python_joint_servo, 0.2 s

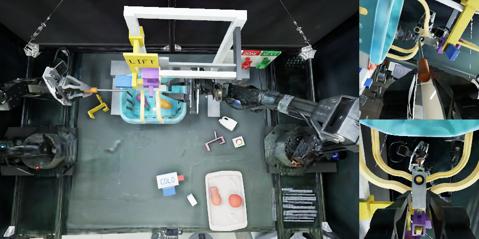R joints -35 10 33 -45 -50 29, 191 13 230, 3 100 -5, -100 2 -3, 20. L joints 95 -1 61 -85 92 37, 196 280 204, -1 -100 1, 39 1 92, 16. Camera 1 -1 899, 14 -3 -99, 0 -100 3
right.servo_j([-0.613, 0.166, 0.575, -0.785, -0.867, 0.503])
right.gripper.move(0.020)
left.servo_j([1.656, -0.026, 1.059, -1.490, 1.612, 0.640])
left.gripper.move(0.016)

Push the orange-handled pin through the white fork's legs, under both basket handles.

right.servo_j([-0.614, 0.167, 0.574, -0.782, -0.875, 0.504])
right.gripper.move(0.000)
left.gripper.move(0.000)
